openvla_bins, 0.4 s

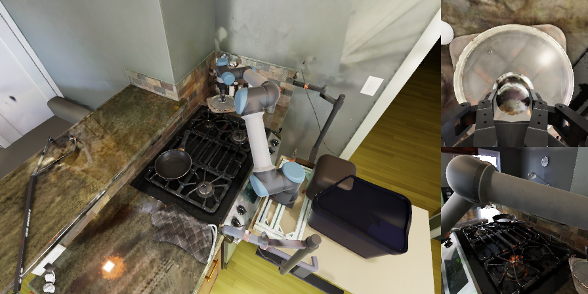R 12 -365 1626, 0 65 76, 11 76 -64, 40. Camera 1072, 0 -65 -76

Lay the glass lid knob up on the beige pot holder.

128 130 129 128 128 128 0
